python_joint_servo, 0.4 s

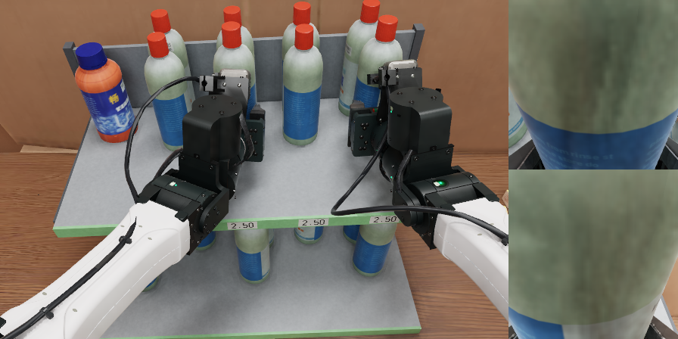R joints 15 97 82 -2 9 3, 525 -138 349, 97 9 -23, 9 -100 0, 57. L joints -25 98 84 1 -20 -4, 515 75 350, 97 -8 -22, -8 -100 -2, 58. Camera -9 8 793, 67 6 -74, 4 -100 -5
right.servo_j([0.270, 1.692, 1.436, -0.028, 0.163, 0.059])
right.gripper.move(0.057)
left.servo_j([-0.430, 1.716, 1.470, 0.009, -0.354, -0.067])
left.gripper.move(0.058)

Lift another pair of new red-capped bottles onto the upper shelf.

right.servo_j([0.264, 1.751, 1.423, 0.098, 0.165, 0.051])
right.gripper.move(0.017)
left.servo_j([-0.409, 1.776, 1.458, 0.126, -0.330, -0.063])
left.gripper.move(0.017)
